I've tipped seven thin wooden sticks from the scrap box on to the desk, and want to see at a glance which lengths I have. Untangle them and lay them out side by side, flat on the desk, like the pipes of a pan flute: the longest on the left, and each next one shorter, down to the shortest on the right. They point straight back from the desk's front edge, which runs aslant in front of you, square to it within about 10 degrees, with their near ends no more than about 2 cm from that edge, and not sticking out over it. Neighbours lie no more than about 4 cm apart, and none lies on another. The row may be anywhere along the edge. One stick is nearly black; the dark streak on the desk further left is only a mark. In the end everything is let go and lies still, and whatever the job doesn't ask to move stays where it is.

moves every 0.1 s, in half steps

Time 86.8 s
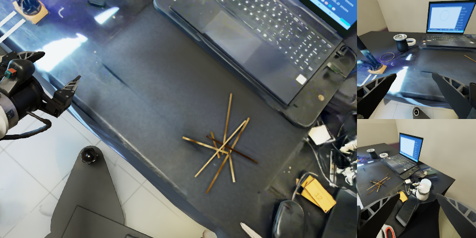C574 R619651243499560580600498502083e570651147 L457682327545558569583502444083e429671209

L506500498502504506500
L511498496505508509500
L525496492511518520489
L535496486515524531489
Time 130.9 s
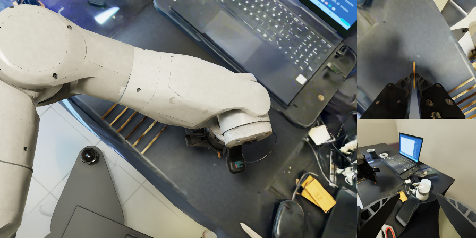C574 R619651243499560580600498502083e570651147 L537705295501600499402501480003e462612301

L448488496501544502499
L425494491503564501499
L408500489502576499499
L403504486500584500499
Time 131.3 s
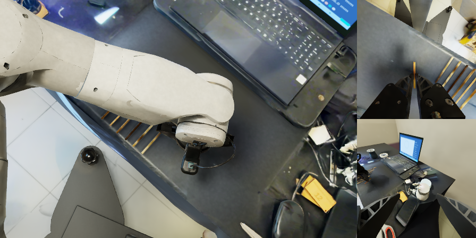C574 R619651243499560580600498502083e570651147 L522704294501600500404501528003e450607302

L411518485501574502499e422500492
L424528487500564500499e431514489
L451530485498542501499
L472526491498520501499
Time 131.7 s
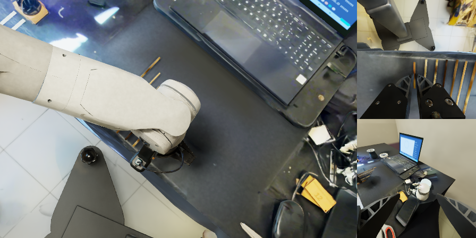C574 R619651243499560580600498502083e570651147 L508709292500600500422500563003e438607301

L490518495500508500499
L495512497
L499504498
hold
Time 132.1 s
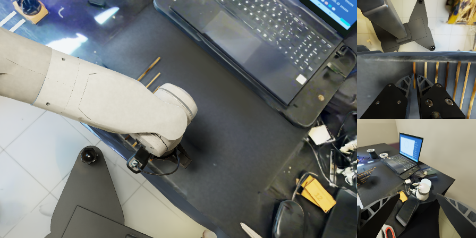C574 R619651243499560580600498502083e570651147 L508711292500600500424500565003e438608301

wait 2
L500500500500500500514
L500500500500500500514
L500488500500500500510
L500478500
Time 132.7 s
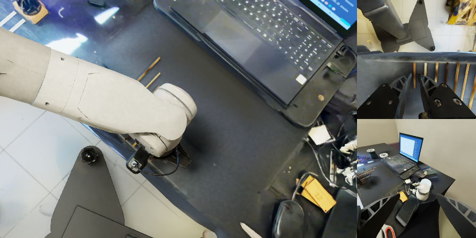C574 R619651243499560580600498502083e570651147 L507710291500600500423500564015e437607301

L506452506499500498507
L510434511499502498507
L521424525502502499525
L528422533502500499521
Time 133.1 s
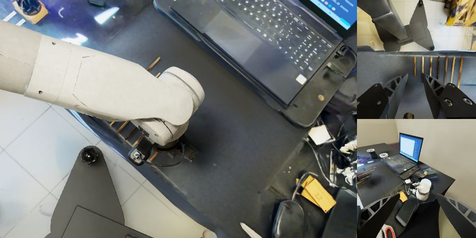C574 R619651243499560580600498502083e570651147 L509697294500600499424501565036e437601300

L535430543502500499532e511478501
L539442546502500499522e518486503
L530464534501500497532
L521476527502500499522
